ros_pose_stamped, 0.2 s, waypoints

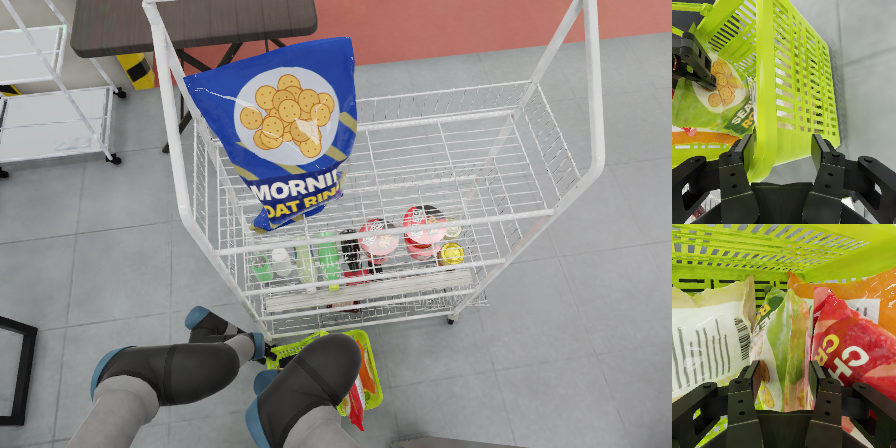R 284 18 184, 3 -51 -86, 5 -86 52, 42. L 384 192 162, -43 -63 -65, 0 72 -70, 50. Camera 152 1 1651, 42 -7 -91, -15 -99 1
right_pose: {position: {x: 0.2839, y: 0.0181, z: 0.1838}, orientation: {x: 0.963, y: 0.026, z: 0.006, w: 0.267}}
right_gripper: {position: 0.0424}
left_pose: {position: {x: 0.3840, y: 0.1916, z: 0.1622}, orientation: {x: -0.082, y: -0.904, z: 0.368, w: 0.204}}
left_gripper: {position: 0.0502}

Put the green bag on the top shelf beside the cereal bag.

right_pose: {position: {x: 0.2823, y: 0.0150, z: 0.1792}, orientation: {x: 0.963, y: 0.025, z: 0.004, w: 0.268}}
right_gripper: {position: 0.0426}
left_pose: {position: {x: 0.3838, y: 0.1916, z: 0.1622}, orientation: {x: -0.081, y: -0.903, z: 0.368, w: 0.204}}
left_gripper: {position: 0.0500}
